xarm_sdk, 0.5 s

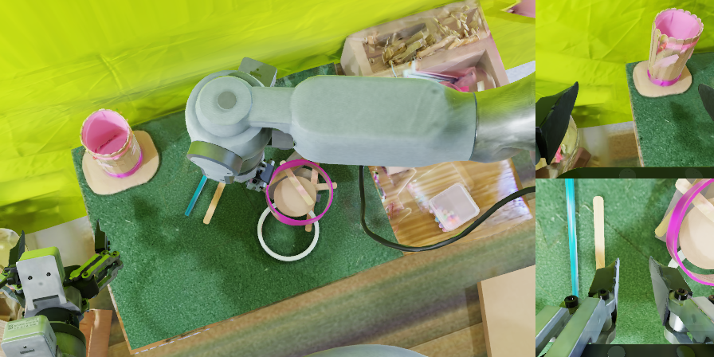R 437 -32 54, 1 -2 -100, -62 -78 0, 24. L 429 212 158, 83 -11 -55, -14 -99 -1, 92. Camera 171 21 1087, 24 -8 -97, -33 -95 0
right.set_servo_cartesian([437.3, -31.9, 54.0, 179.7, -1.2, -38.6])
right.set_gripper_position(219)
left.set_servo_cartesian([428.9, 211.5, 157.8, -179.1, -57.0, -8.9])
left.set_gripper_position(850)

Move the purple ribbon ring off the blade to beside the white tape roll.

right.set_servo_cartesian([406.3, -89.7, 62.1, 180.2, -0.5, -34.6])
right.set_gripper_position(224)
